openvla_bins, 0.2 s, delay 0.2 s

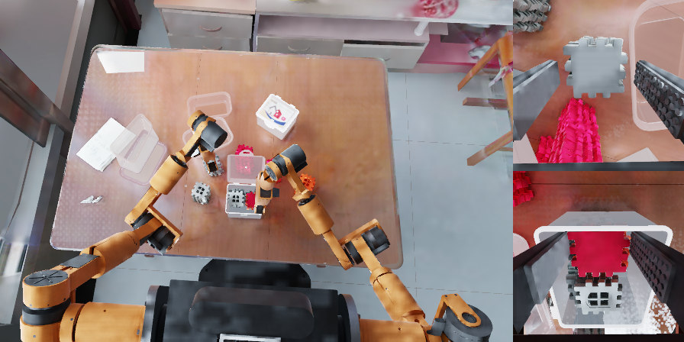R 4 95 1331, -12 29 95, -5 95 -30, 54. L -155 -39 1356, 0 29 96, -31 -91 28, 65. Camera 1376, 1 -30 -95

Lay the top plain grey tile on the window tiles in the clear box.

128 128 128 128 128 128 216 128 128 128 128 128 128 237
